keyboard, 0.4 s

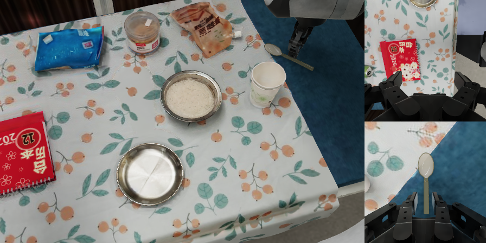R 285 760 638, 0 100 0, 51 0 86, 26. L -292 505 256, -1 100 -1, 23 -1 -97, 85. Camera 814, 1 87 49, 100 -1 0

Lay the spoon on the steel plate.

R> f14 w1
